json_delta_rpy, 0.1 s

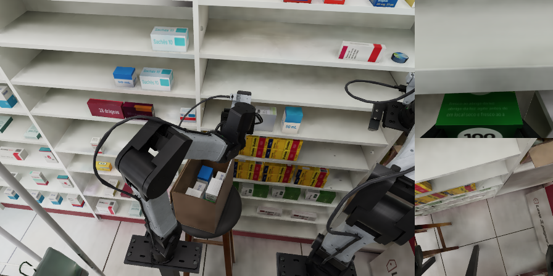R 259 -347 406, 45 -11 -89, -25 -97 -1, 98. L 412 34 297, 97 -3 -25, -3 -100 0, 43. Camera -265 55 886, 68 8 -73, 12 -99 0

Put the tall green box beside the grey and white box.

{"left": {"position": {"x": 0.2, "y": -0.4, "z": -3.0}, "rotation": {"roll": -0.1, "pitch": 0.1, "yaw": 0.2}, "grip": 0.41}}
